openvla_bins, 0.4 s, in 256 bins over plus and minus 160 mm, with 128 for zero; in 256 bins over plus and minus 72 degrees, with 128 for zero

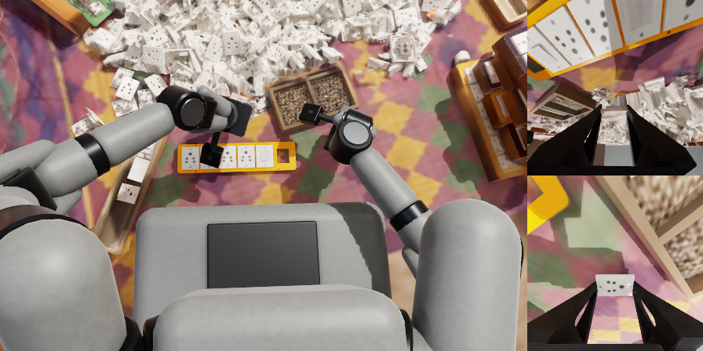R 181 -78 959, -2 22 98, 41 -89 20, 53. L -72 -138 905, 9 -17 98, -95 -32 3, 37. Camera 939, 3 -21 -98

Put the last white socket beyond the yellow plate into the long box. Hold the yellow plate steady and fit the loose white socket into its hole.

121 123 92 128 126 126 32 72 181 104 106 131 79 0
